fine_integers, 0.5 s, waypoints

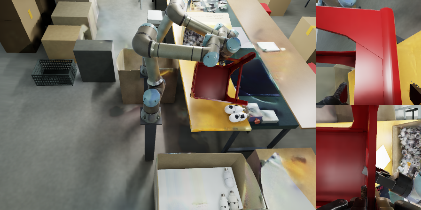R 464 -83 427, 13 62 -77, 16 76 64, 10. L 492 60 231, -54 -57 -62, 14 67 -73, 88. Camera -67 -1209 1304, 8 63 -77, 100 -6 5
46385,-8264,42738,2957,28746,10304,974,49234,5957,23133,-4776,-24278,10179,8760

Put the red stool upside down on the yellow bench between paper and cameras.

46968,-6925,42711,2876,28960,9797,4,51763,13471,29685,-2478,-28362,8520,8729
